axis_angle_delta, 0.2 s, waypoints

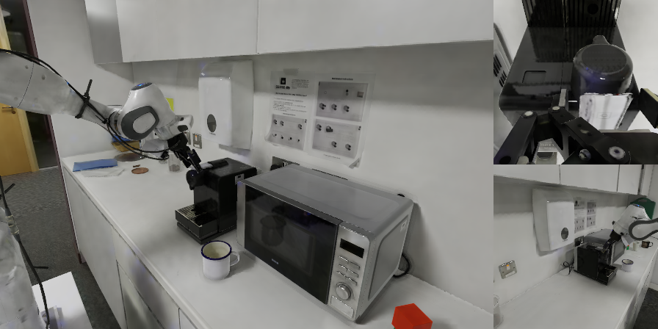R 575 45 249, 49 1 -87, -3 100 0, 74. Camera 97 -785 576, 63 71 -31, 75 -66 2

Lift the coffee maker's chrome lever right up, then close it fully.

position: 0.0 0.0 0.0; gripper: 3.4
